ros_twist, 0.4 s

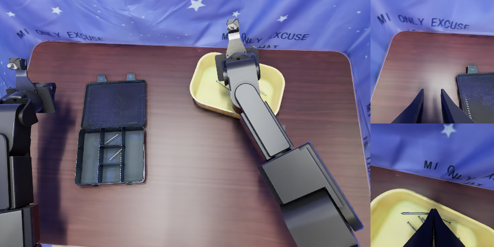R 631 -108 102, 69 -2 -72, 15 -97 16, 0. L 519 387 101, 75 6 -66, 7 -100 -1, 23. Camera 232 -24 723, 31 6 -95, 7 -100 -4

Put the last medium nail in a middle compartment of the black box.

right_twist: {linear: {x: -0.128, y: 0.474, z: 0.139}, angular: {x: -0.52, y: -0.85, z: 1.91}}
right_gripper: {position: 0.000}
left_twist: {linear: {x: 0.000, y: 0.000, z: 0.000}, angular: {x: 0.00, y: 0.00, z: 0.00}}
left_gripper: {position: 0.023}
